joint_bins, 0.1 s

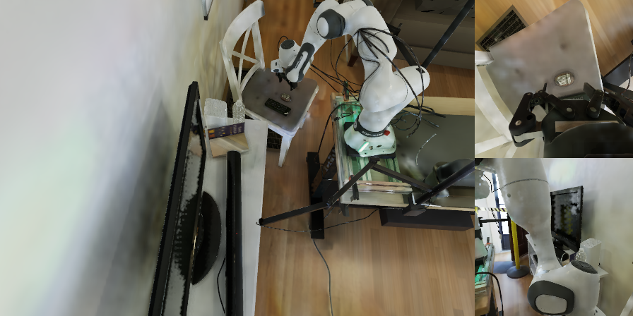R joints -60 64 0 -102 -34 164 -73, 292 -488 -44, -13 -8 -99, -73 68 4, 88. Camera 500 713 1309, 3 -45 -89, -100 -7 0

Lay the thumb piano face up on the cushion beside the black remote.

128 126 128 127 128 127 128 255
